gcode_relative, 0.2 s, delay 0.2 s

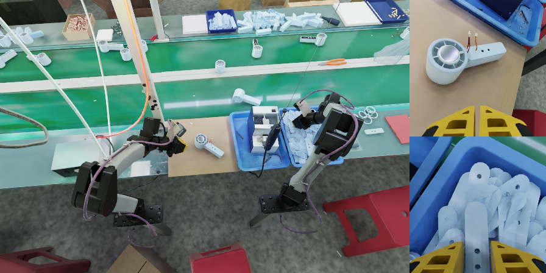R 380 -459 49, 45 34 -83, 54 -84 -4, 17. L 257 93 120, 14 -80 -58, -85 -40 35, 0. Camera -171 28 962, 48 -3 -88, -8 -100 -2

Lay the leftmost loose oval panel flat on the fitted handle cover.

T1 G91 G1 X0.2 Y0.6 Z-1.0 A0.1 B0.0 C0.2 S4.6
